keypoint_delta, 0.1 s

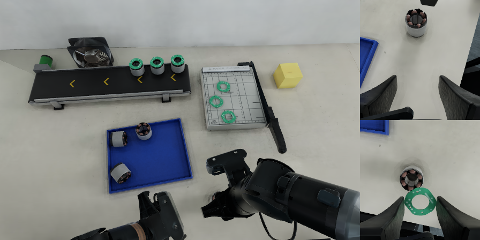R 121 532 62, 0 100 2, 96 0 29, 43. L -11 563 20, 53 82 22, 40 0 -92, 57. Camera 589, 0 89 46, 100 0 0

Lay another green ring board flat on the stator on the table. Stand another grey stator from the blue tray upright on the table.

R500503497506500501493500499 L499500500501501495498501503
